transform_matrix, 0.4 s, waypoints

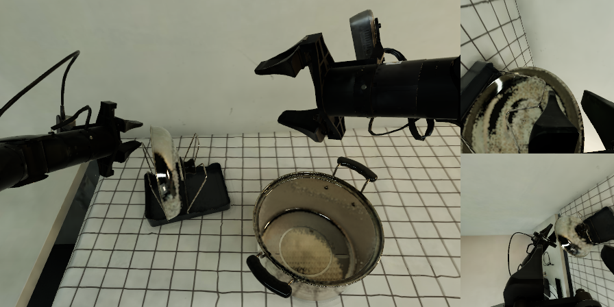R 349 -44 350, 54 76 -37, -9 -39 -92, 80. L 451 233 191, 76 -39 -51, 46 -22 86, 37. Camera 26 10 579, 68 4 -73, 0 -100 -5
right matrix: 0.839 -0.090 0.537 0.349 -0.527 -0.386 0.757 -0.044 0.139 -0.918 -0.371 0.350; gripper: 0.080
left matrix: 0.450 0.461 0.765 0.451 0.893 -0.220 -0.393 0.233 -0.013 0.860 -0.511 0.191; gripper: 0.037

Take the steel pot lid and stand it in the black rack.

right matrix: 0.842 -0.089 0.533 0.350 -0.521 -0.393 0.758 -0.044 0.142 -0.915 -0.377 0.350
left matrix: 0.447 0.449 0.774 0.421 0.894 -0.225 -0.386 0.241 0.001 0.865 -0.502 0.216; gripper: 0.038
